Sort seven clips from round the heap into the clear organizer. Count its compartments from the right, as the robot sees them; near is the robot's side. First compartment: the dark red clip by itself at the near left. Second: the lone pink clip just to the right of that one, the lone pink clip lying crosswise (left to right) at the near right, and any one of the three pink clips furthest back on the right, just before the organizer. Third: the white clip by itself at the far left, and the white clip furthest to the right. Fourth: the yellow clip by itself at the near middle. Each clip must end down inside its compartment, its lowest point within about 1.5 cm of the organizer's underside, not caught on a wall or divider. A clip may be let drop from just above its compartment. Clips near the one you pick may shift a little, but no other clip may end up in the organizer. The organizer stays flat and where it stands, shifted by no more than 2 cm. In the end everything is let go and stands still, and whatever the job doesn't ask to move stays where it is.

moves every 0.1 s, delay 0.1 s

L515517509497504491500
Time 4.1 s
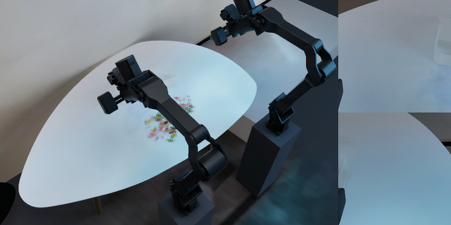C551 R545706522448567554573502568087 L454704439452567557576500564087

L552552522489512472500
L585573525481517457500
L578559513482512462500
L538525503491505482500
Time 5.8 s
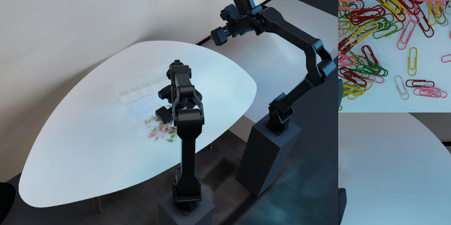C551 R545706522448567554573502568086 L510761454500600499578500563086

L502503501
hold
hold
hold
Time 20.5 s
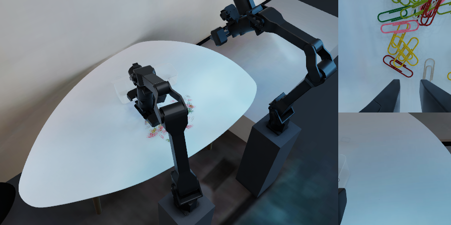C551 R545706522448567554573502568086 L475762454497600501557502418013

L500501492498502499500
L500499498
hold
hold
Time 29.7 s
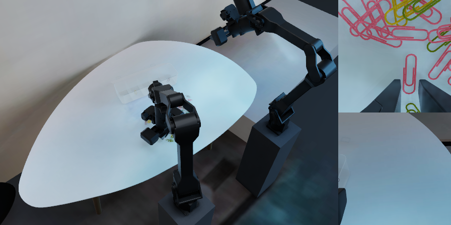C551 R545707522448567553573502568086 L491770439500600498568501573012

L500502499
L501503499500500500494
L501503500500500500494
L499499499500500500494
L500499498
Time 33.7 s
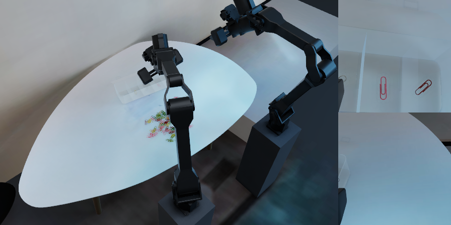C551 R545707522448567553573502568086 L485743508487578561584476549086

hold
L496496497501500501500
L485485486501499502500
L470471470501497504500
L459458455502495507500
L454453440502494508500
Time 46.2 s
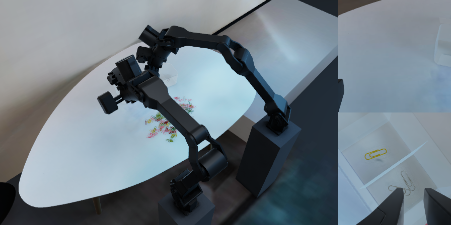C551 R476748501462592512506490599013 L454704439452566557576500565086

R570552464494479465500
R570541465493479467500
R550524476494485478500
R521508490497493491500
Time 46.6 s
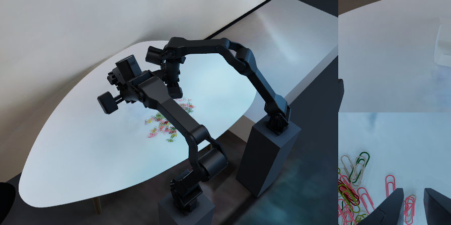C551 R500763489499600498479501598013 L454704439452566557576500565086

R504501498
hold
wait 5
R497505499
R494510499
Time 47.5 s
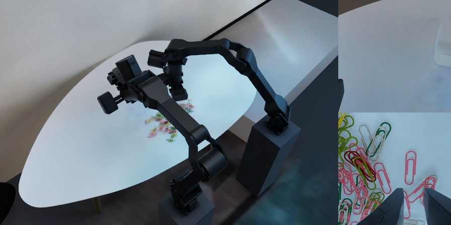C551 R503764488504600497476504597013 L454704439452566557576500565086

R495508500
R496509499500501500500
R496510499
R497512499
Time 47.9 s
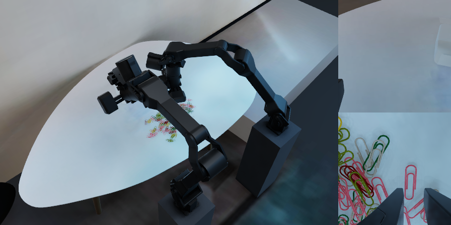C551 R501768487503600497477503597013 L454704439452566557576500565086

R499511500
R500507501
R501506500
R501503500500500500495
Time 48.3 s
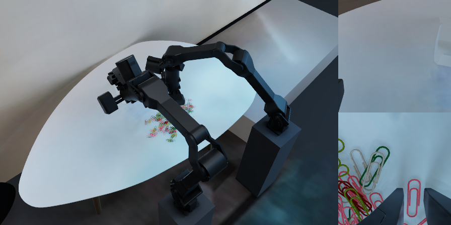C551 R500771487503600497476503597013 L454704439452566557576500565086

R501503500500500499495
R501503500
R500502499
R501502499500500500493
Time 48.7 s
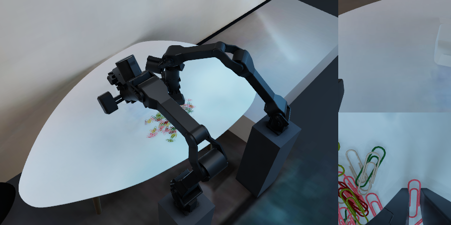C551 R500771488503600498477503597007 L454704439452566557576500565086

R501502499499500500493
R501496500499500499495
R500490500500500499495
R499486500500500500495
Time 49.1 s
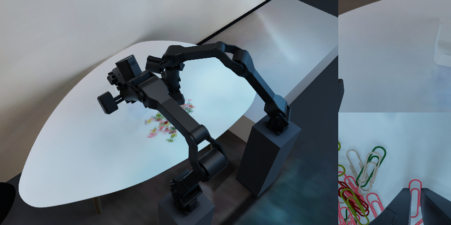C551 R500770487504600497477504597005 L454704439452566557576500565086

R499483501
R499483500
R500484500
R499484501
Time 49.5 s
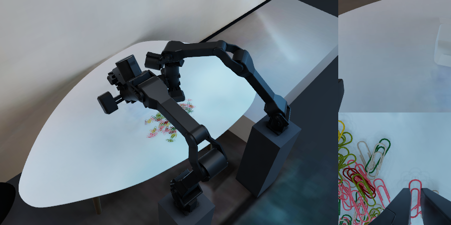C551 R500764487504600497477504597005 L454704439452566557576500565086

R499483501
R499483501
R500485500
R499484500
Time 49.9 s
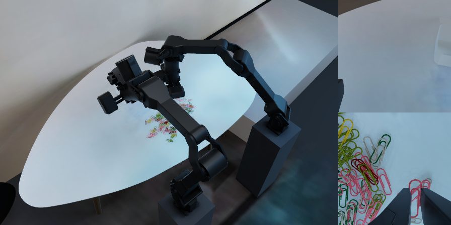C551 R500759487504600497477504597005 L454704439452566557576500565086

R499484500
R499490500
R500496500
hold
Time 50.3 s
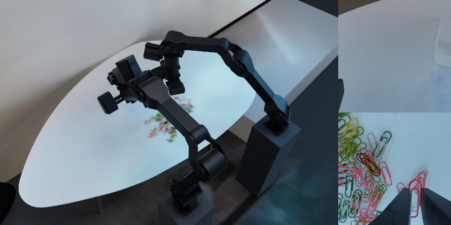C551 R500754487504600497477504597005 L454704439452566557576500565086

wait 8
R494500507501499503495
R481499522504496510495
R466496541508494518495
R461493552512492520495
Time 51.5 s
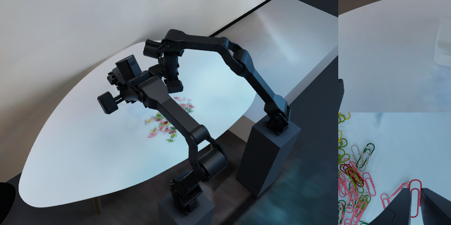C551 R493754495491600501473496596005 L454704439452566557576500565086

R465489551513493518495
R478491536509495512495
R491496515504498505495
R498500503
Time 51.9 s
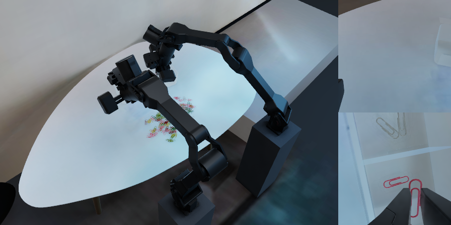C551 R483752510473596512468480593005 L454704439452566557576500565086

hold
hold
hold
hold
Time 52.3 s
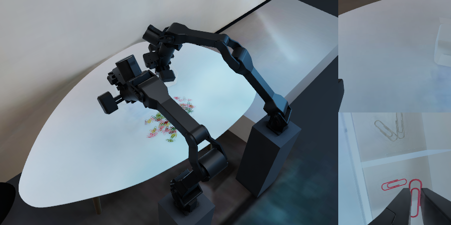C551 R482752510473595511467480592005 L454704439452566557576500565086

R500499500500500500514
R500498500500500501508
R501499501500500500507
R501499500500500500494
R500499500500500500505
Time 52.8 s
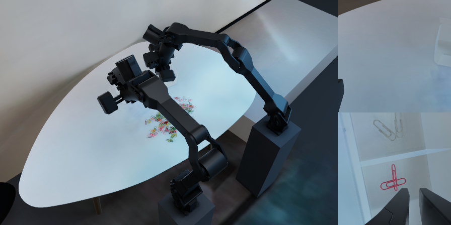C551 R483751510473595512468480592014 L454704439452566557576500565086

hold
hold
hold
hold
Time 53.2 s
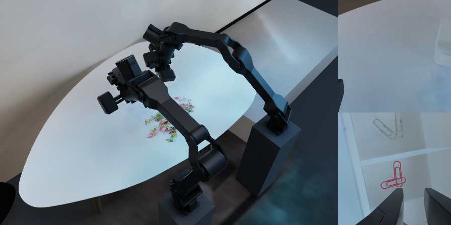C551 R483751510473595512468480592014 L454704439452566557576500565086

R501501496500499500500
R504503484500495497500
R511508469499491494500
R518512455498487491500
R526515447498484489500
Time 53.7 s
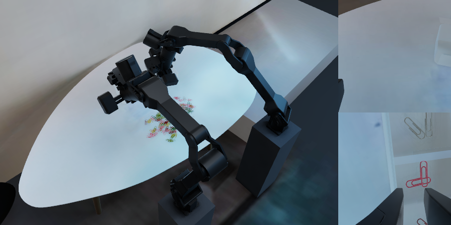C551 R486753501477597508459483590014 L454704439452566557576500565086

R532516443498481488500
R540517442498480487500
R544517446498481488500
R545517453498483489500
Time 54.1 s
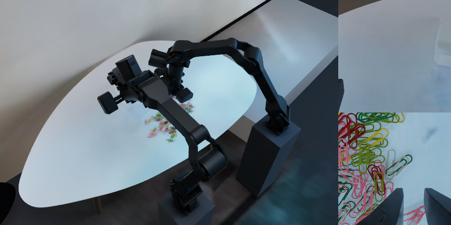C551 R502759476494600501433495574014 L454704439452566557576500565086

R541514462499485490500
R534510472499488492500
R522506483499493495500
R510502493499497498500
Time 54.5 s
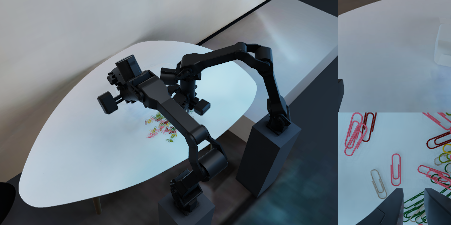C551 R516763464505600499421504562014 L454704439452566557576500565086

R502500499
hold
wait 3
R499504499
R498508497
